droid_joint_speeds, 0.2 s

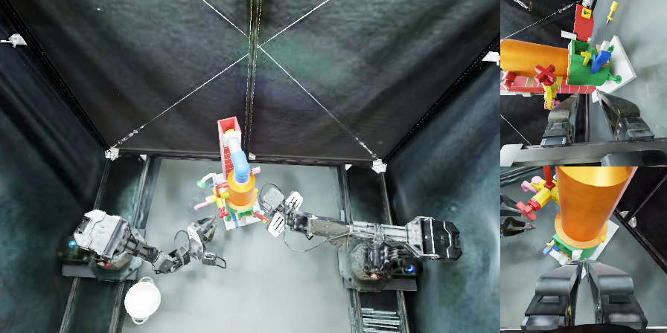R joints -7 -15 25 -35 45 44, 132 -78 243, 48 52 -71, 81 -58 12, 0. L joints -13 13 55 111 70 -83, 117 105 115, 75 -63 -18, -29 -7 -96, 32. Camera -207 7 1226, 44 -2 -90, 4 -100 4

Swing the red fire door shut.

[-0.25, 0.01, 0.28, 0.44, -0.39, -0.65, 1.00, 0.00, 0.00, 0.00, 0.00, 0.00, 0.00, 0.48]
